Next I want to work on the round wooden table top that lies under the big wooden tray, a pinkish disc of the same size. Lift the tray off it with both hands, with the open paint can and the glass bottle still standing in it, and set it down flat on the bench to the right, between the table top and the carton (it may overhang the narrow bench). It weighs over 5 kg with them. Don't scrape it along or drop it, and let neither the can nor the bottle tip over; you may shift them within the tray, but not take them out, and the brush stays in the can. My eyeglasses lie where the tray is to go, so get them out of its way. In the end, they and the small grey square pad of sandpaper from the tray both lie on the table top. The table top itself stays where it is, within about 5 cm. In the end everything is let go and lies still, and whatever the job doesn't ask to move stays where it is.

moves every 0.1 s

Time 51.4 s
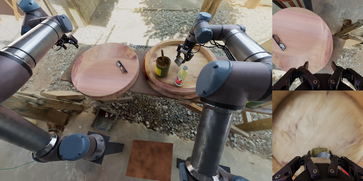C561 R570670405478597489542499409069 L365628414500598521400500499087

R487386495
R484384494
R471388491
R459392488
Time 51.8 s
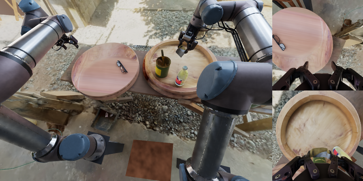C561 R566644404478597489542499409069 L365628414500598521400500499087

R443409485500511500490
R432425482500521500490
R418447479500530500490
R407463477500535500490
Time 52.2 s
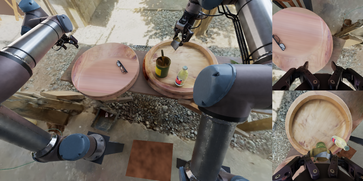C561 R551626400477597492529499404069 L365628414500598521400500499087

R398479476501537500490
R392489475501537501490
R389496474501537501490
R388500474501536501490
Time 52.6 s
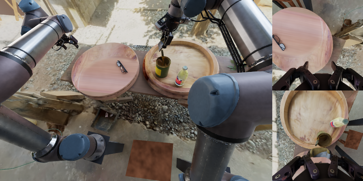C561 R525623395476597500498499400069 L365628414500598521400500499087

R387505474501536501490
R387509475500535500490
R388515476500531500490
R389520476500527500490
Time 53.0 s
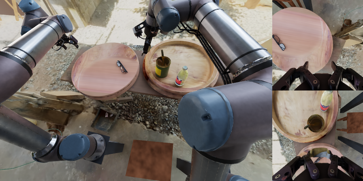C561 R498625390477597507470500405069 L365628414500598521400500499087

R390527478501523500490
R391534479500520500490
R392538479500518500490
R393540480500517500490
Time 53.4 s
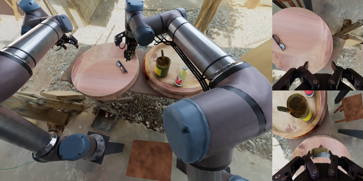C561 R472633385479597511453500412069 L365628414500598521400500499087

R393540481501517501490
R393541481501516501490
R393542481501516500490
R393542481500516500490
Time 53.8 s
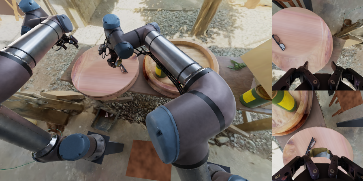C561 R447643381480597514441500419069 L365628414500598521400500499087

R399546482500515500490
R405548483500515500490
R433556484500511500490
R458562485500507500490
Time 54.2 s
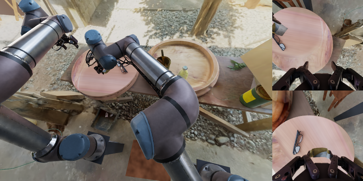C561 R425655377482597516432500427069 L365628414500598521400500499087

R484560483500504500490
R501555481
R511548480
R516538480
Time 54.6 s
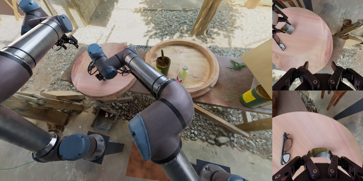C561 R423669373483597516430500428069 L365628414500598521400500499087

R512522485
R509513490
R505505495
R502500498
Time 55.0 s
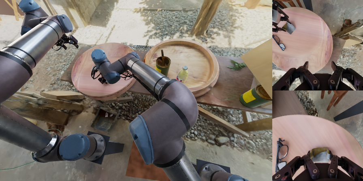C561 R426674370483597516430500428069 L365628414500598521400500499087

R501498499
R500497500
R500497500
R500497500
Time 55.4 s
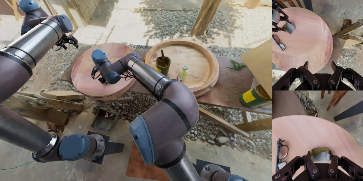C561 R426674370483597517430500428069 L365628414500598521400500499087

R500498500
hold
hold
hold
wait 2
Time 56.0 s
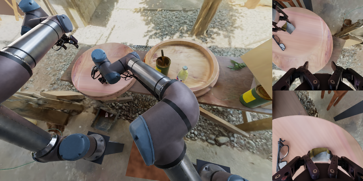C561 R426674370483597517430500428069 L365628414500598521400500499087

R500500500500500500519
R500500500500500500519
R500499500500500500519
R500499500500500500519
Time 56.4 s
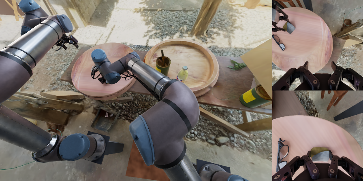C561 R426674370483597517430500428079 L365628414500598521400500499087

R500488500500500500517
R501478499
R506459494
R511443490
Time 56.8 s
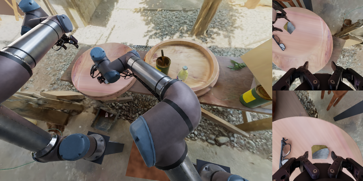C561 R426669369483597517430500428087 L365628414500598521400500499087

R518435482
R525431476
R526440475
R524449476
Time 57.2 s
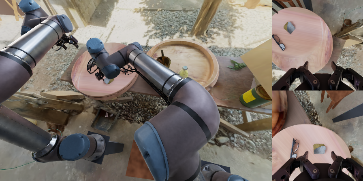C561 R431653365482597517430500428087 L365628414500598521400500499087

R518466482
R511479488
R507489493
R504495496
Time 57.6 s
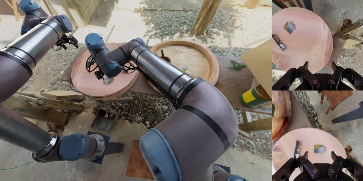C561 R434647362482597517430500428087 L365628414500598521400500499087

R502498498
R501499498
hold
hold
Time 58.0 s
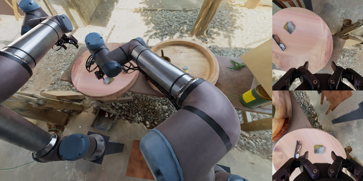C561 R435646361483597517430500428087 L365628414500598521400500499087

hold
hold
hold
hold
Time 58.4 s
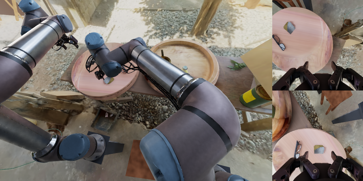C561 R435646361483597517430500428087 L365628414500598521400500499087

hold
hold
hold
hold
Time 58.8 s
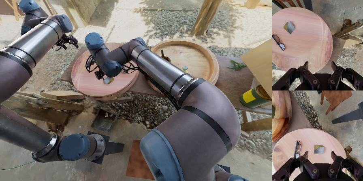C561 R435646361483597517430500428087 L365628414500598521400500499087

hold
hold
hold
hold
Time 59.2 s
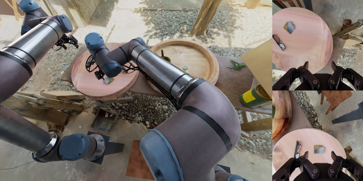C561 R435646361483597517430500428087 L365628414500598521400500499087

done
